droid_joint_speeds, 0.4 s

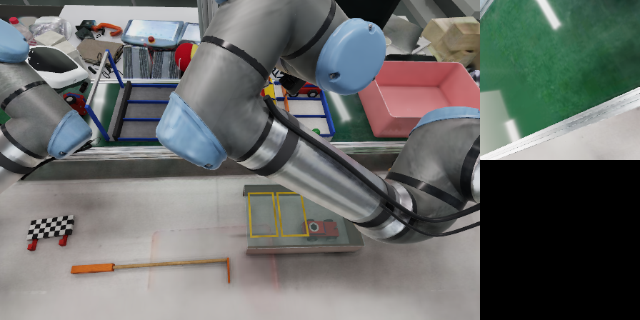R joints 48 -15 92 -265 -77 -120, 675 -125 397, 8 -16 -98, 91 42 0, 44, tips -20 108 197, -18 167 197, -17 126 121, -38 126 106, -58 118 91. L joints -59 -135 -93 62 87 124, 756 388 252, 6 21 -98, 95 -30 0, 72, tips 5 94 199, 0 178 200, 8 123 121, 30 123 107, 51 116 93. Camera 183 -26 823, 52 -8 -85, -7 -100 5

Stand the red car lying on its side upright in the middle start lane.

[0.00, 0.00, 0.00, 0.00, 0.00, 0.00, 0.43, 0.000, 0.000, 0.000, 0.000, 0.000, 0.000, 0.000, 0.000, 0.000, 0.000, 0.000, 0.000, 0.000, 0.000, 0.000, 0.00, 0.00, 0.00, 0.00, 0.00, 0.00, 0.29, 0.000, 0.000, 0.000, 0.000, 0.000, 0.000, 0.000, 0.000, 0.000, 0.000, 0.000, 0.000, 0.000, 0.000, 0.000]
